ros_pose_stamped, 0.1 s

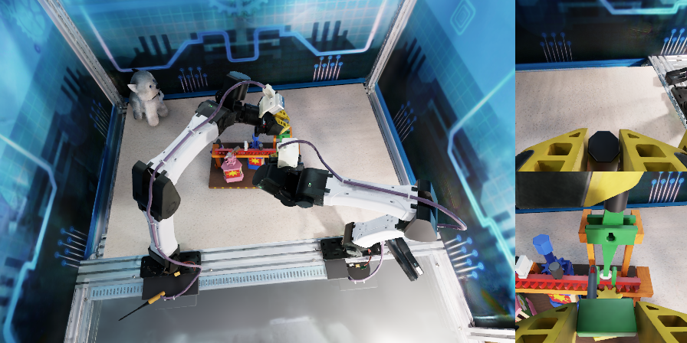R 238 -91 258, 89 -3 -45, -4 -100 0, 35. L 318 -105 315, -10 -93 -36, -100 9 2, 17. Camera -185 9 982, 46 -2 -89, -9 -100 -2
right_pose: {position: {x: 0.2382, y: -0.0907, z: 0.2584}, orientation: {x: 0.850, y: -0.015, z: 0.526, w: 0.011}}
right_gripper: {position: 0.0351}
left_pose: {position: {x: 0.3177, y: -0.1055, z: 0.3153}, orientation: {x: 0.559, y: -0.606, z: 0.375, w: 0.425}}
left_gripper: {position: 0.0169}

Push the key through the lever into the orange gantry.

right_pose: {position: {x: 0.2452, y: -0.1021, z: 0.2662}, orientation: {x: 0.831, y: -0.028, z: 0.555, w: 0.033}}
right_gripper: {position: 0.0000}
left_pose: {position: {x: 0.3177, y: -0.1055, z: 0.3151}, orientation: {x: 0.559, y: -0.606, z: 0.375, w: 0.425}}
left_gripper: {position: 0.0149}
